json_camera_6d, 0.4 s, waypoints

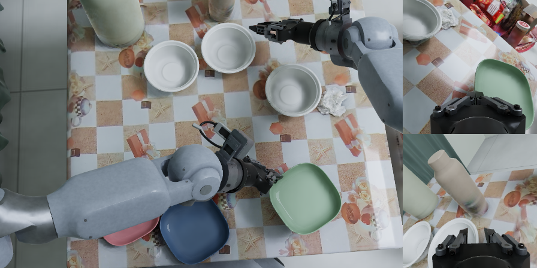R 136 -265 1084, -68 -27 68, 73 -36 59, 31. L 179 97 1001, 66 11 75, 57 58 -58, 2. Camera 1062, 0 -24 -97
{"right": {"position": [0.136, -0.265, 1.084], "rotation": [-0.082, -0.894, -0.440, 0.726, -0.356, 0.589], "gripper": 0.031}, "left": {"position": [0.179, 0.097, 1.001], "rotation": [0.493, -0.808, -0.321, 0.569, 0.579, -0.584], "gripper": 0.002}}

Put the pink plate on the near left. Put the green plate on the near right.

{"right": {"position": [0.136, -0.265, 1.084], "rotation": [-0.082, -0.895, -0.439, 0.727, -0.355, 0.588], "gripper": 0.032}, "left": {"position": [0.226, 0.111, 1.017], "rotation": [0.536, -0.779, -0.325, 0.526, 0.609, -0.594], "gripper": 0.000}}
